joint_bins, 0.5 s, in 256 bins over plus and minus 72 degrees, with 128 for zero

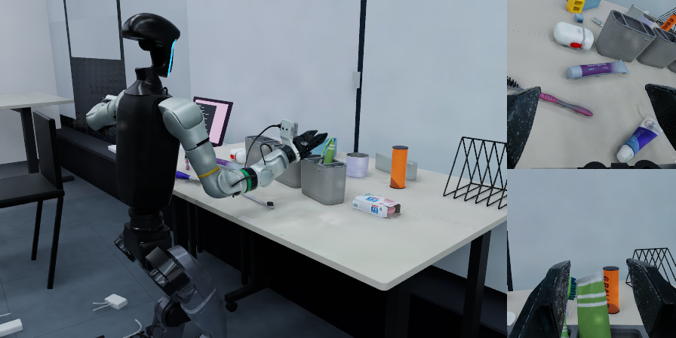R joints -28 -15 6 16 14 -22 -16, 415 -182 189, 91 -11 41, -11 -99 -3, 44. L joints 24 65 56 23 -52 40 -70, 207 397 163, 87 -36 -35, -22 -89 39, 82. Camera -510 -1138 450, 56 78 -27, 81 -59 -1

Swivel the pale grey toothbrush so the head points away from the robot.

136 127 130 112 127 135 125 141 128 128 128 128 128 128 128 255
